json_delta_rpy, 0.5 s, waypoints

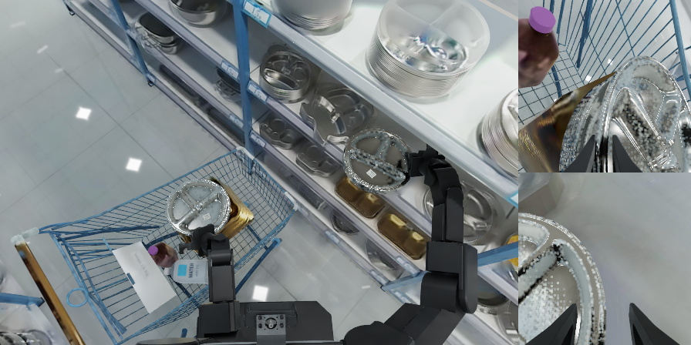R 591 -499 50, 78 7 -63, 9 -100 1, 42. L 394 253 -152, 46 66 -60, 79 0 61, 12. Camera 77 17 1067, 41 0 -91, -2 -100 0

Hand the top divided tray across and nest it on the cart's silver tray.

{"right": {"position": {"x": -0.8, "y": 8.4, "z": -12.6}, "rotation": {"roll": 0.0, "pitch": 1.0, "yaw": 0.8}}, "left": {"position": {"x": 0.9, "y": -7.5, "z": -18.2}, "rotation": {"roll": -0.1, "pitch": 0.3, "yaw": -0.5}, "grip": 0.00}}
